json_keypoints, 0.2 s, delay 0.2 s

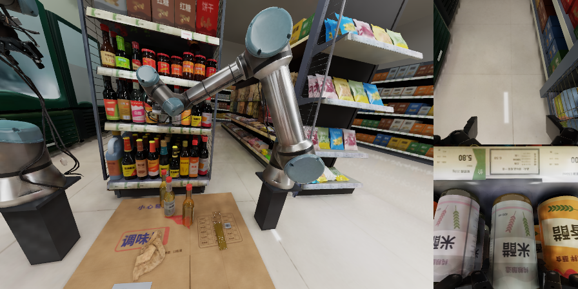R 366 125 585, 91 -1 -42, 1 100 0, 57. L 369 713 717, 48 0 -88, 0 -100 0, 88. Camera -461 -25 641, 92 -23 -31, -21 -97 10
{"right": {"points": [257.1, 125.9, 635.5, 365.7, 86.8, 585.0, 366.2, 163.5, 585.2]}, "left": {"points": [311.5, 712.9, 822.6, 369.2, 658.8, 717.5, 369.2, 766.4, 717.3]}}

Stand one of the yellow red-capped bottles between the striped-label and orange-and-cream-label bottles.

{"right": {"points": [257.0, 126.1, 634.3, 365.7, 104.1, 583.8, 366.0, 146.6, 583.8]}}
